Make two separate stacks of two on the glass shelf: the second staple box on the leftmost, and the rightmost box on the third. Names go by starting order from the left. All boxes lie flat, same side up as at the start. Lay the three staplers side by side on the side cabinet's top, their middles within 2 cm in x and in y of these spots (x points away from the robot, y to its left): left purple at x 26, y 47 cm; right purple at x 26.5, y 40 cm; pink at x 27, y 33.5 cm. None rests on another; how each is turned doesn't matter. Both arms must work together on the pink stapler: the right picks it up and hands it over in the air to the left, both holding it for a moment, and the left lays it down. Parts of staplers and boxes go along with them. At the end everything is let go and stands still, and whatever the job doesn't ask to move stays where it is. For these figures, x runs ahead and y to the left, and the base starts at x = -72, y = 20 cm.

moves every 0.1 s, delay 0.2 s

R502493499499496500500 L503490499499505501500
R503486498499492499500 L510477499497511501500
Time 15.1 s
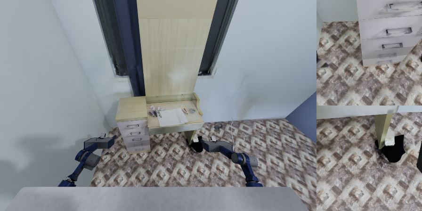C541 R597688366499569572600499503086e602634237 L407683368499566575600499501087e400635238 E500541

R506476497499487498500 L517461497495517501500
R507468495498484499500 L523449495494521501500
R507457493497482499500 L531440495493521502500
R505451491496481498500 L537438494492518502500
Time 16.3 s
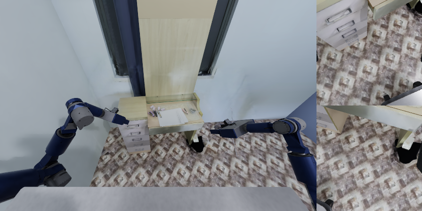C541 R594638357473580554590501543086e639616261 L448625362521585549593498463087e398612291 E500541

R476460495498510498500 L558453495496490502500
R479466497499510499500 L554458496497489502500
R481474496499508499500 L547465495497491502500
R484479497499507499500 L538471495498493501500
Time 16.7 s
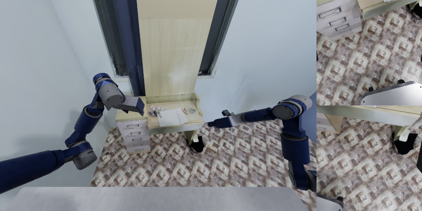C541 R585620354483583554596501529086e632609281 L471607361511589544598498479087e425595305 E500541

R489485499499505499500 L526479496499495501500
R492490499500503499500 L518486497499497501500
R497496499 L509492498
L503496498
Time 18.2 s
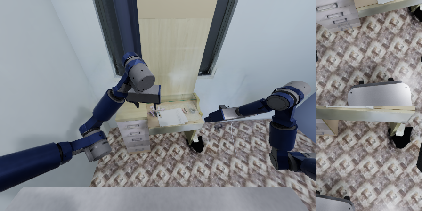C541 R578611353490584554598500519086e622604293 L486596359504591541600500490087e443580306 E500541

B519500500
B519500500
B519500501
B519500501
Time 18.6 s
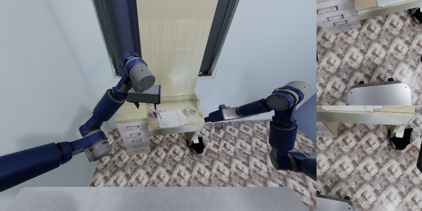C541 R578613353490584554598500518086e622606293 L487598360505591541599500489087e443582307 E500541

B519500501
B519499500
B518499500
B518499500
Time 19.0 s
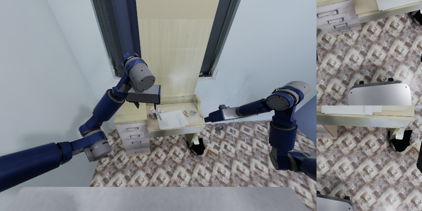C541 R579609351490584554598500518086e623601291 L487594358505591541599500489087e444577305 E500541

B518499500
B519499501
B519499501
B519499501
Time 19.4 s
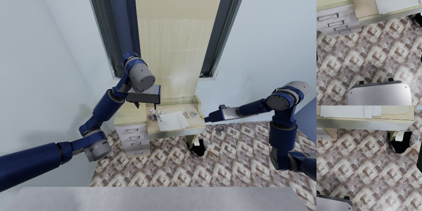C541 R579616352490584554598500518086e623608293 L487601359504591541600500490087e444584306 E500541

B519499500
B519499500
B519499501
B519499500
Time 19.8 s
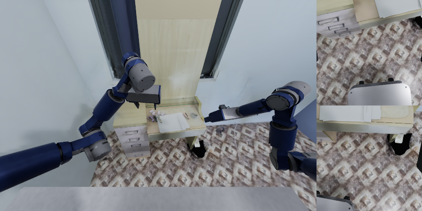C541 R578613348490584554598500517086e622606288 L486598356505591541599500489087e442582303 E500541

B518499500
B518499501
B518499501
B519499501
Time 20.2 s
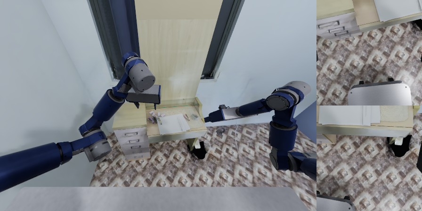C542 R577614351490584554598500518086e620606291 L485599358505591541599500489087e441582305 E500541

B519498500
B519498500
B519498501
B519499501
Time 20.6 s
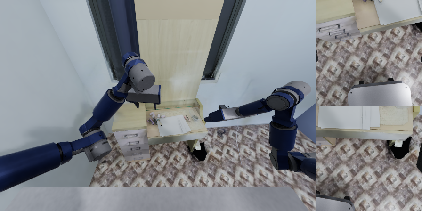C541 R577613353490584554598500518086e621606293 L485598360505591541599500490087e442582307 E500541

B519499500
B518499500
B518499501
B518499501
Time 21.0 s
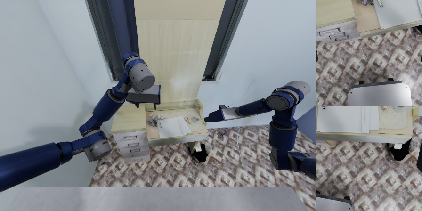C542 R576614351490584554598500518086e619607291 L484599358505591541599500489087e440583305 E500541

B519499501
B519499500
B519499500
B519499501
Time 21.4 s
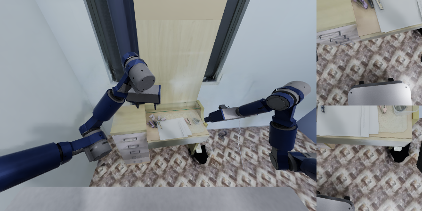C542 R581618353490584554598500518086e625610294 L489603361504591541599500490087e446587307 E500541

B519499501
B519499500
B518498500
B518498501
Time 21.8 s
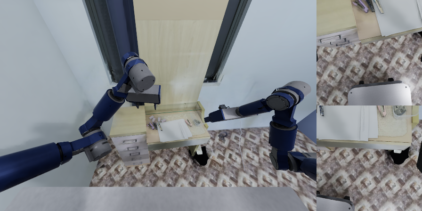C541 R576614350491584554599500517086e619607290 L485599359505591541599500488087e440583306 E500541

B518498501
B519499501
B519499500
B519499500
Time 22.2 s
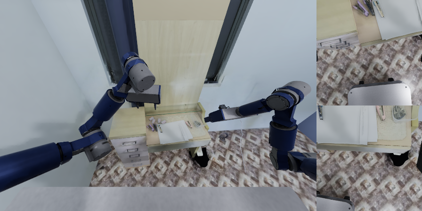C541 R578614351490584554598500518086e622606291 L486599358505591541599500490087e442582305 E500541

B519499501
B518499501
B518499500
B518499500
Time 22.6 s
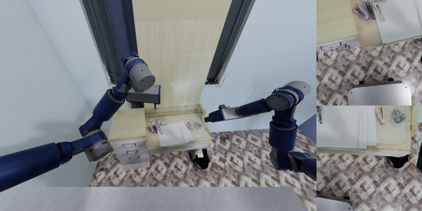C541 R580611350489584553598500520086e625604291 L488596355504591541600500492087e446580301 E500541

B519499501
B519499501
B519499501
B519499501
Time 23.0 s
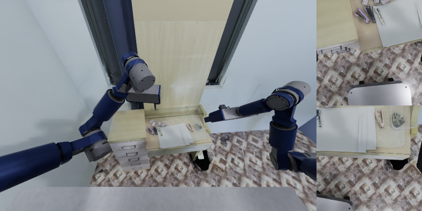C541 R576617354490584554598500518086e620609294 L484602361504591541599500490087e440585308 E500541

B519499500
B519499500
B519499500
B518499501
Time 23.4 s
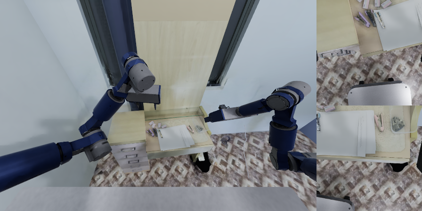C541 R579617353490584554598500519086e623609294 L487601360504591541600500490087e444585306 E500541

B518499501
B518499501
B519499500
B519499500
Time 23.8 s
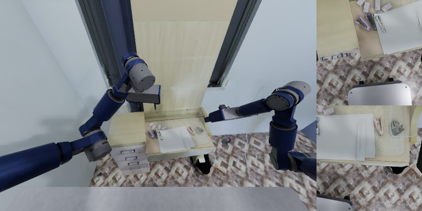C542 R576615348490584554598500519086e620608289 L484600355504591541600500490087e441584302 E500541

B519499501
B519499501
B518498500
B518498500
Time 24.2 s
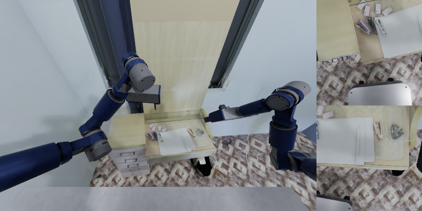C541 R577613353490584554598500518086e621606293 L485598360504591541599500490087e441582306 E500541

B518498501
B519499501
B519499500
B519499500
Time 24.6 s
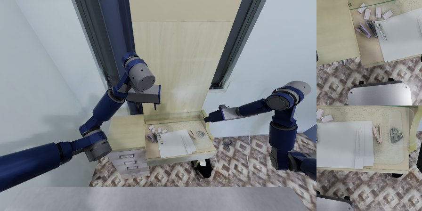C541 R578614352489584553598500519086e622607293 L486599358504591541600500491087e443583305 E500541

B519499501
B519499501
B519499501
B519499501
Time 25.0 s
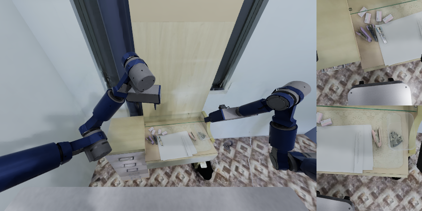C542 R578615351489584553598500519086e622607292 L486599357504591541600500491087e443583304 E500541

B518499500
B518499500
B518499500
B519499501
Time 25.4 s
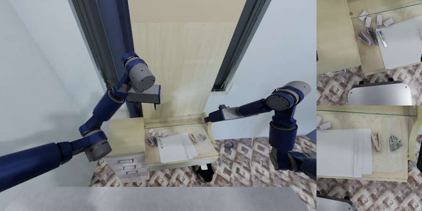C541 R576612351490584554598500518086e620604292 L484597358505591541599500490087e441580305 E500541

B519499501
B519499501
B519499501
B519499500
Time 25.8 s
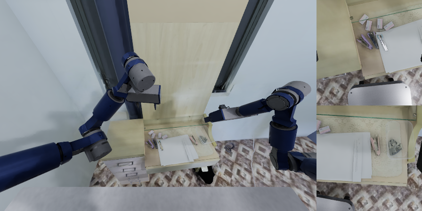C542 R578616352490584554599500517086e622609292 L487601360505591541599500489087e442585308 E500541

B519499500
B518499500
B518499501
B518499501
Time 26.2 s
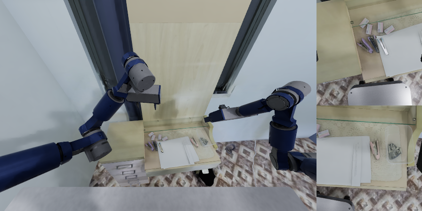C541 R578615353490584554598500518086e622607293 L486599360505591541599500490087e442583307 E500541

B519499501
B519499501
B519499500
B519499500
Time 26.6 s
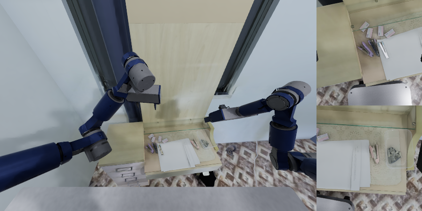C541 R576619353490584554598500519086e620612294 L484604360504591541600500490087e441588307 E500541

B519499501
B519499501
B519499500
B518499500
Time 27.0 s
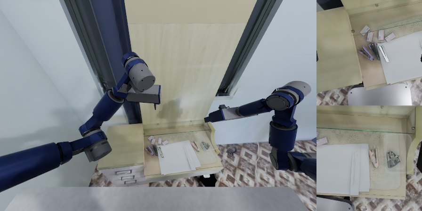C542 R575614350490584554598500518086e619607290 L484599357505591541599500489087e440583304 E500541

B518499501
B518499501
B514499500
B509499500
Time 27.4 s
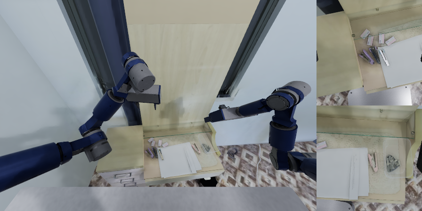C541 R579612352490584554598500518086e623604292 L487596359505591541599500490087e443580306 E500541

hold
hold
hold
hold
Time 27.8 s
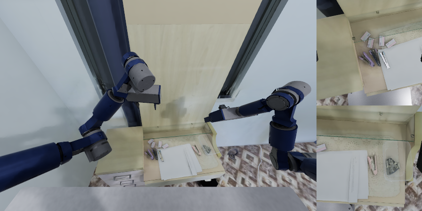C542 R579610346490584554598500518086e622603286 L487595354505591541599500490087e443579300 E500541

R500507500e500507500 L500507500e500507500
R500514500e500514500 L500514500e500514500
R499517500e500517504 L500517500e501517501
R500517500e501519508 L500517500e501519503
R500517500e501520514 L500517500e502520505
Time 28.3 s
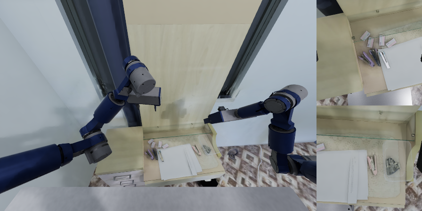C542 R579613346490584554598500518086e622605285 L487598353505591541599500489087e443581300 E500541

R500512500e501515514 L500512500e502515505
R500511500e501514512 L500511500e502514504
R500514500e501517511 L500514500e502517504
R500517500e502521514 L500518500e502521505
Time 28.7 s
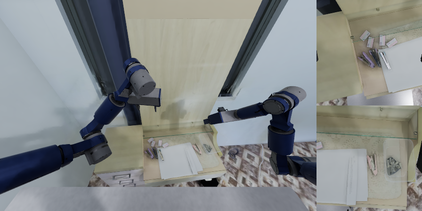C540 R576617355490584554598500517086e619610292 L484602362505591541599500489087e440586309 E500541

R500512500e502515515 L500512500e502515505
R500511500e502515512 L500511500e502514505
R500514500e501517512 L500514500e501517504
R500519500e501521510 L500519500e501521504
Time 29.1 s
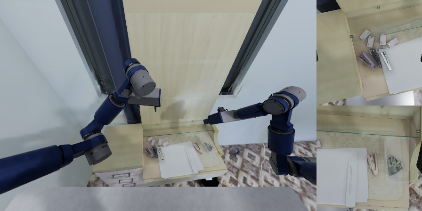C541 R573618355490584554598500518086e616611293 L481603362505591542599500489087e437587308 E500541

R500518500e501521513 L499518500e502521505
R500519500e501522513 L500518500e502522505
R500518500e502521511 L500518500e502521504
R500518500e501520509 L500518500e501521503
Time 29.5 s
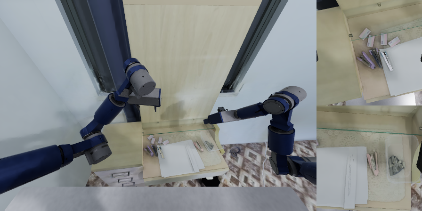C541 R576618351490584554598500518086e619610288 L484603358505591541599500489087e440586303 E500541

R500518500e501520511 L500518500e501520504
R500519500e501521512 L500519500e501522504
R500517500e502521514 L500518500e502521505
R500511500e502515515 L500512500e502515505
